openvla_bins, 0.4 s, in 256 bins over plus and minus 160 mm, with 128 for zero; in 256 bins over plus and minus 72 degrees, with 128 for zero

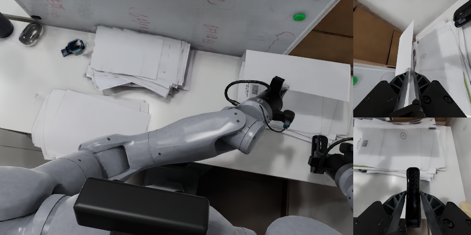R 437 111 806, 7 -23 97, 98 17 -3, 28. L 296 -79 753, 66 -43 62, -9 77 63, 9. Camera 899, 0 -19 -98

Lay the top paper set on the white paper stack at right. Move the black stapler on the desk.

128 128 128 128 128 128 0 151 130 132 128 128 128 0
